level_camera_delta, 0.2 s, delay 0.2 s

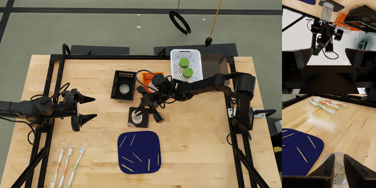R -20 937 302, -79 42 -44, -48 1 88, 11. L -206 864 304, 97 17 17, -22 28 93, 80. Camera 1023, 0 92 39, 100 1 0

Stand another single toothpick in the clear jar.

R516491471513475493501
